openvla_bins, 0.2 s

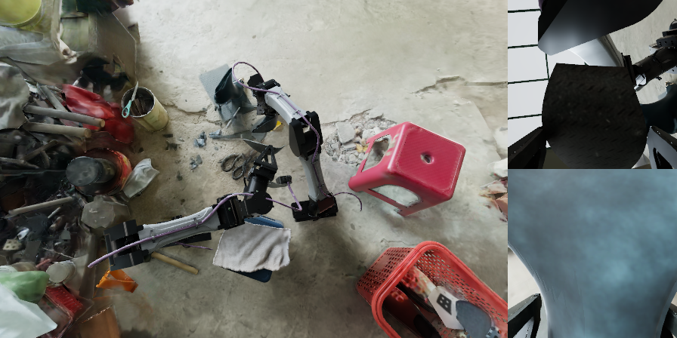R 91 -276 1032, 28 0 96, 96 8 -28, 72. L 40 -47 666, 27 -91 32, -16 28 95, 69. Camera 1000, 7 -20 -98

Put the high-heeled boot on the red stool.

132 131 107 133 124 149 90 127 125 130 127 128 132 166
